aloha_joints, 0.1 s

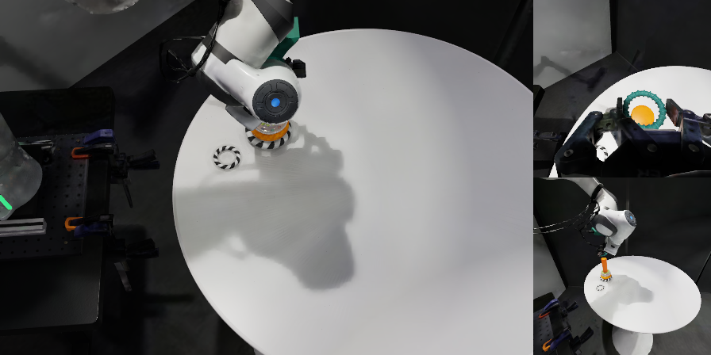R joints -9 13 1 -120 55 111 49, 555 98 234, 1 76 -65, 100 1 2, 65. Camera 494 -744 1210, 4 51 -86, 100 -8 0
[-0.165, 0.230, 0.020, -2.094, 0.963, 1.939, 0.863, 0.73]

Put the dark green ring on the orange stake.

[-0.161, 0.281, 0.024, -2.071, 0.979, 1.955, 0.870, 0.28]
